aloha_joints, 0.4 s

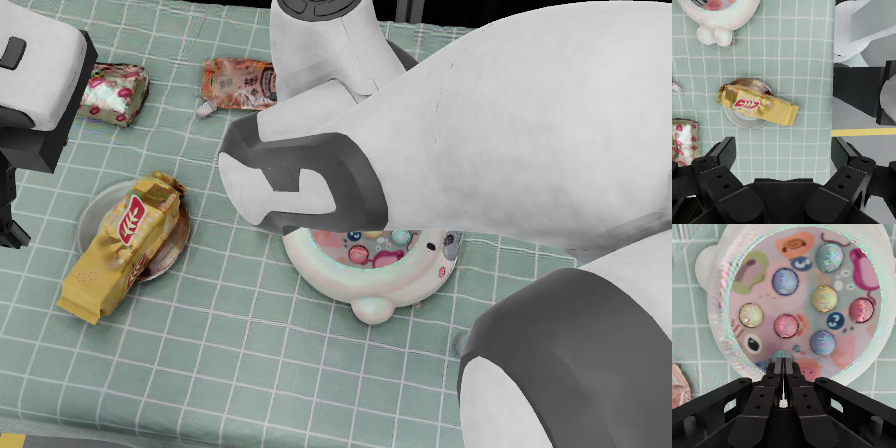R joints 17 27 14 -119 -11 145 85, 499 57 72, 0 0 -100, -100 1 0, 2. L joints 1 -41 1 -153 1 112 44, 328 258 318, 0 1 -100, -100 -2 0, 85. Camera 115 -31 840, 40 8 -91, 19 -98 0
[0.012, -0.716, 0.009, -2.674, 0.014, 1.951, 0.776, 1.00, 0.300, 0.472, 0.251, -2.081, -0.197, 2.530, 1.475, 0.02]

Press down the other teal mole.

[0.073, -0.593, -0.032, -2.744, -0.014, 2.145, 0.500, 1.00, 0.269, 0.328, 0.267, -2.156, -0.132, 2.468, 1.505, 0.53]
